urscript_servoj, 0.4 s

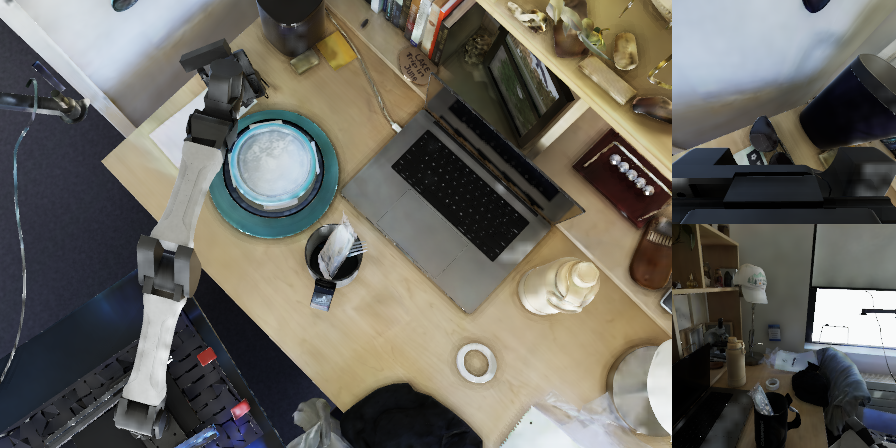R joints 39 161 152 -29 -9 -33, 538 435 42, 50 61 -61, 86 -37 34, 45. Camera 366 -99 1454, 10 13 -99, 80 -60 0
servoj([0.6735, 2.8161, 2.6471, -0.5012, -0.1643, -0.5721])
rq_move(99)

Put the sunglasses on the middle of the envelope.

servoj([0.6740, 2.6861, 2.5813, -0.4550, -0.1647, -0.5704])
rq_move(253)
